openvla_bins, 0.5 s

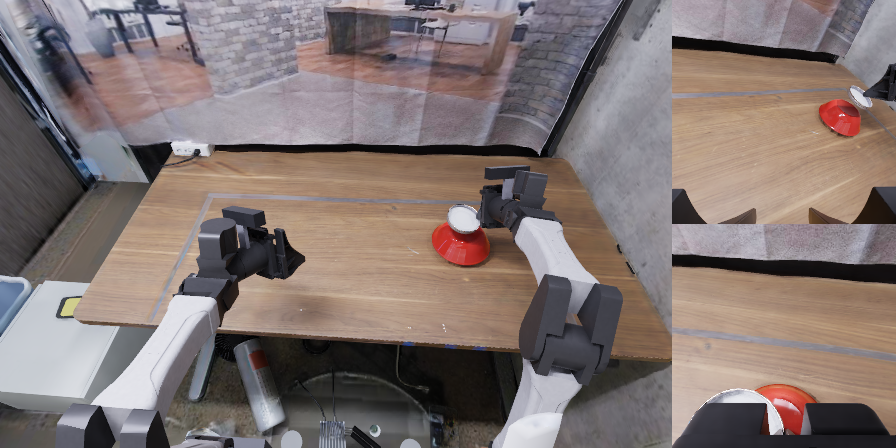R 374 -18 916, -10 -26 96, 99 -7 8, 2. L -93 75 763, 60 -30 74, 80 13 -59, 45. Camera 824, -1 -66 -75

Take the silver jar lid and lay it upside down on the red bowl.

138 128 149 109 133 129 0 128 128 128 128 128 128 155
